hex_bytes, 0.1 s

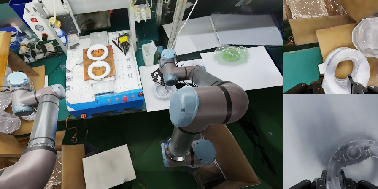R 145 986 555, 0 100 0, -13 0 -99, 27. L -665 899 350, -36 93 -4, -93 -35 8, 46. Camera 1033, 0 91 42, 100 0 0

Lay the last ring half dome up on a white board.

800800800800800800FFD800800800800800800798
